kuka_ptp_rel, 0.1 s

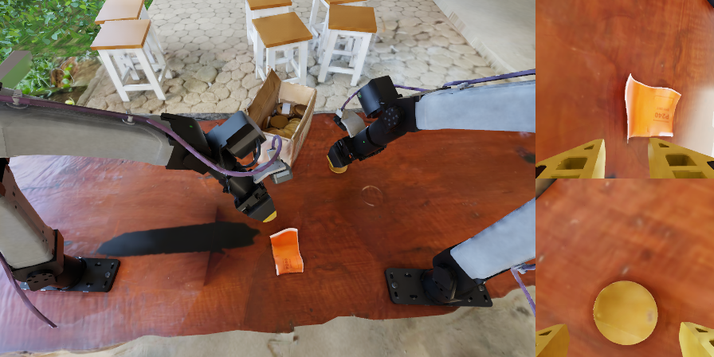R joints 22 95 55 -28 -10 -5, 319 -241 46, 28 29 -91, 50 -86 -12, 63. L joints -63 111 76 -26 31 -9, 132 -43 80, -27 -60 -75, -80 -30 52, 22. Camera -91 -58 552, 55 4 -84, 4 -100 -2

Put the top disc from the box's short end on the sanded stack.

R: PTP_REL {A1 0.46, A2 -0.32, A3 -0.42, A4 0.40, A5 0.78, A6 0.05}
R: GRIP(64.0)
L: PTP_REL {A1 -0.09, A2 0.24, A3 -0.42, A4 1.00, A5 0.06, A6 -0.48}
L: GRIP(21.9)
